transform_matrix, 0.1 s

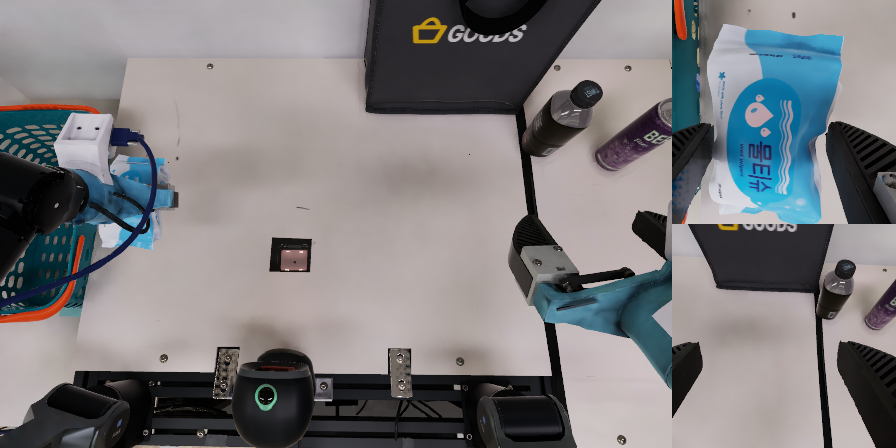R 201 -282 467, 76 1 -65, 4 -100 3, 94. L 293 256 277, 31 11 -94, 3 -99 -11, 76. Camera 99 -49 827, 28 1 -96, 1 -100 -1
right matrix: 0.644 0.039 0.764 0.201 0.046 -0.999 0.011 -0.282 0.763 0.028 -0.645 0.467; gripper: 0.094
left matrix: 0.950 0.034 0.310 0.293 -0.001 -0.994 0.111 0.256 0.312 -0.105 -0.944 0.277; gripper: 0.076

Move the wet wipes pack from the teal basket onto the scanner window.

right matrix: 0.644 0.038 0.764 0.201 0.046 -0.999 0.011 -0.282 0.763 0.028 -0.645 0.467
left matrix: 0.950 0.024 0.310 0.282 -0.010 -0.994 0.109 0.228 0.311 -0.106 -0.944 0.276; gripper: 0.061
